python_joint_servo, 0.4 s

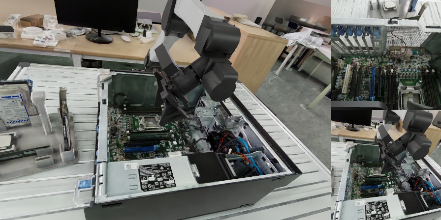R joints 34 127 122 -89 41 93, 388 164 143, 32 -58 -75, -85 -52 3, 72. Camera 764 221 464, -77 -10 -62, -29 93 22
arm.servo_j([0.587, 2.211, 2.131, -1.556, 0.719, 1.621])
arm.gripper.move(0.072)

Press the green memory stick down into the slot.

arm.servo_j([0.587, 2.199, 2.124, -1.545, 0.720, 1.620])
arm.gripper.move(0.074)
